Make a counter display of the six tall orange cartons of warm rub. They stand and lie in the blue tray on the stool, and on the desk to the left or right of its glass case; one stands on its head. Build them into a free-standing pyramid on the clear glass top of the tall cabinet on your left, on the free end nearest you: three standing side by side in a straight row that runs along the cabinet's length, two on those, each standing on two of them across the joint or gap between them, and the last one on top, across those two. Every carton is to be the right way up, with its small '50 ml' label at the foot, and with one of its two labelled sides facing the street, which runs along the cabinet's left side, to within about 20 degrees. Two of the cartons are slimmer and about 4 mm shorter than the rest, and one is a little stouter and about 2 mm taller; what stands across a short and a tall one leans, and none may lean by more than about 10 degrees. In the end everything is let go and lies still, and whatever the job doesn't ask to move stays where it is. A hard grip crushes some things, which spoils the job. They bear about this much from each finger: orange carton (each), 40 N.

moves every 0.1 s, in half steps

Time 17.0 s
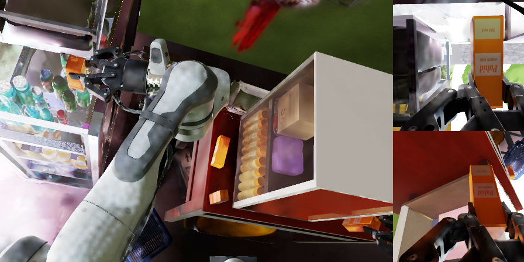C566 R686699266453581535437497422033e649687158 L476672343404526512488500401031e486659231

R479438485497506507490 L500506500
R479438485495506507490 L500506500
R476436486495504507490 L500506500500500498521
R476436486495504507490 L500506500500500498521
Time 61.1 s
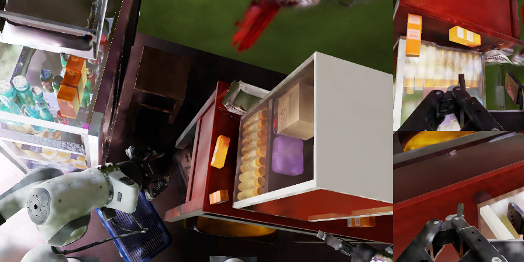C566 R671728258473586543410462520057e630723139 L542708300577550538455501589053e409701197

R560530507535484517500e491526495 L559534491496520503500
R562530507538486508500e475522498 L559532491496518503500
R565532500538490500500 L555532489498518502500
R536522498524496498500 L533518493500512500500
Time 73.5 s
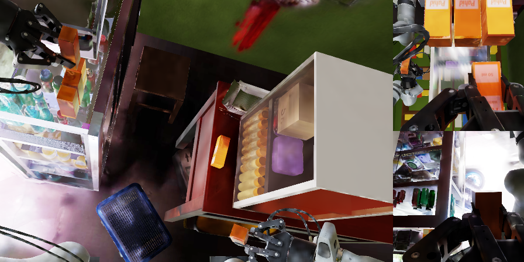C566 R579687255429564528466504406024e607716145 L480653338586550490512500599030e420692253

R503500504
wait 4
L502508498
L502518498
L502526498
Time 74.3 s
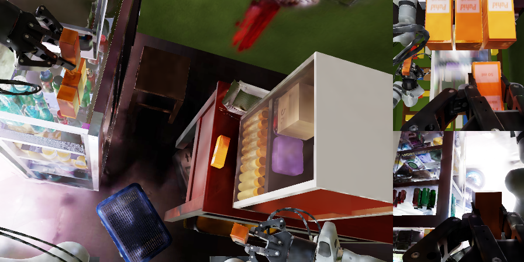C566 R579687255428564529466504406024e607716145 L480655338586550489512501599030e419693253

L500528500
L502524500
L504518499
L502512498
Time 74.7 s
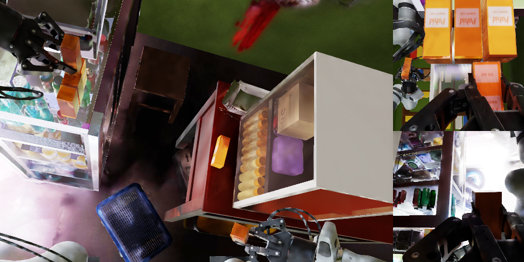C566 R579687255429564529466504406024e607716145 L480659338586550489512501599030e417695251

L500508498
L500504498
hold
L500502500502500500521
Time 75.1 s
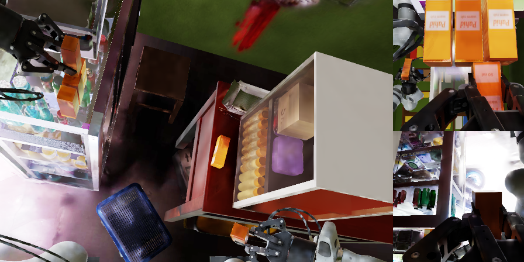C566 R579687255429564529466504406024e607716145 L480660338586550489512500599030e416695250

L500500498502500500521
L500500498500500500521
L500500498500500500514
hold
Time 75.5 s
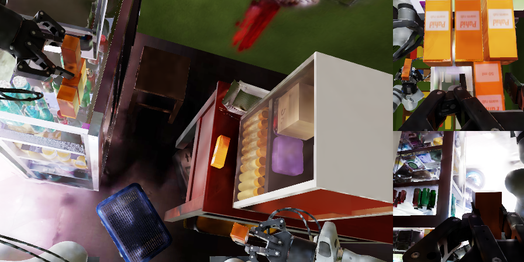C566 R579687255429564529466504406024e607716145 L480660338586550489513500599051e416695250

hold
L494498501
L486494500
L470480503
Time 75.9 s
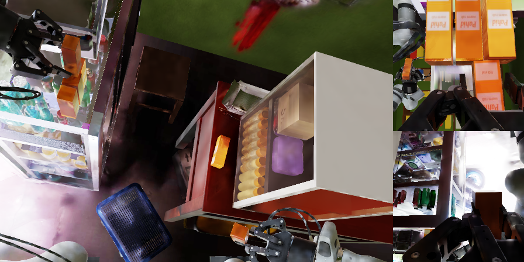C566 R579687255429564529466504406024e607716145 L478659338586549489512500599051e417695251

L458470504
L451460508
L451456510
L472440492505492503500
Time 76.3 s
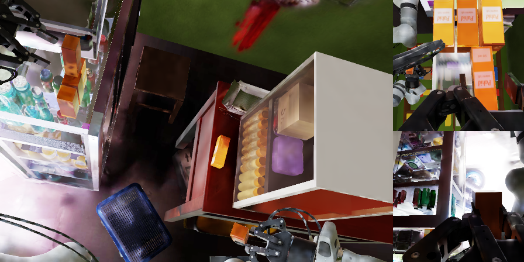C566 R579687255429564529466504406024e607716145 L469650339586549490512499599051e423690256

L496424472507484507500
L525420452508478511500
L538424448507480509500
L556456459501490504500
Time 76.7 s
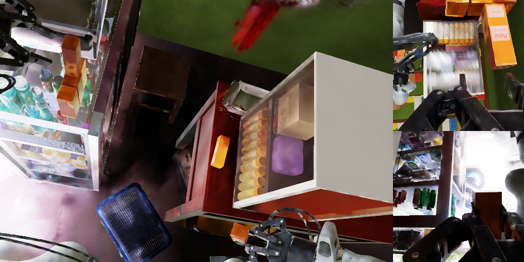C566 R579687255429564529466504406024e607716145 L474634330584555504499494600051e427683249

L562484466494496501500
L557496475492500499500
L556500469494502499500
L557508461494504501500
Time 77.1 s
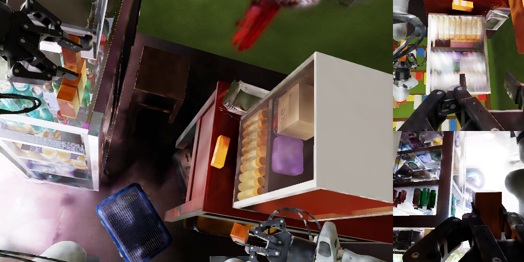C566 R579687255429564529466504406024e607716145 L486633324583556500500499600051e425682243

L555512463494504501500
L553516461496502499500
L550516458496504499500
L550518458
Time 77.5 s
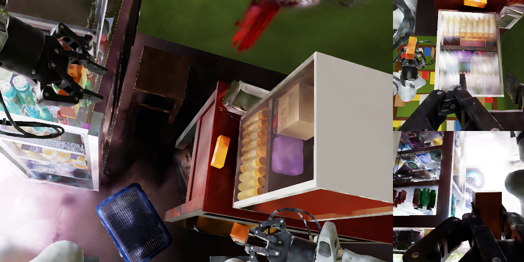C566 R579687255429564529466504406024e607716145 L497636316583556496503502600051e421683238

L548518458498504498500
L550520454
L548522454499502496500e477512459
L548524456501502496500
